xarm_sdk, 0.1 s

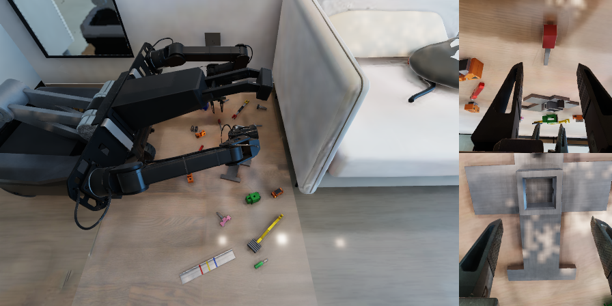R 295 30 78, 7 24 -97, 97 -24 1, 73. L 173 349 68, 12 -42 -90, 96 28 -1, 43. Camera 287 -663 980, -2 61 -79, 100 5 1
right.set_servo_cartesian([294.9, 30.2, 78.4, 179.4, -14.3, 76.0])
right.set_gripper_position(616)
left.set_servo_cartesian([173.5, 348.8, 68.5, -179.6, 25.7, 106.7])
left.set_gripper_position(360)

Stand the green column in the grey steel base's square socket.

right.set_servo_cartesian([292.2, 32.9, 79.5, 179.7, -14.5, 76.5])
right.set_gripper_position(605)
left.set_gripper_position(351)
